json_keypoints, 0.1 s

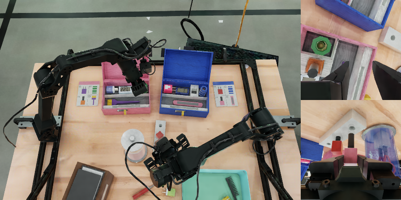R -71 -9 95, 57 40 -71, -59 81 -2, 24. L 160 63 133, -22 -32 -92, -90 -30 32, 25. Camera -304 13 1033, 42 1 -91, 0 -100 -1
{"right": {"points": [-139.7, -57.2, 180.6, -57.9, -27.0, 95.3, -83.6, 8.4, 94.4]}, "left": {"points": [186.7, 102.2, 243.5, 139.7, 56.8, 140.4, 179.8, 70.0, 126.0]}}

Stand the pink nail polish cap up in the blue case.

{"right": {"points": [-137.0, -61.1, 218.7, -53.7, -20.8, 140.8, -76.6, -1.8, 132.3]}, "left": {"points": [168.3, 81.7, 244.8, 95.6, 24.0, 164.8, 124.8, 50.3, 134.6]}}
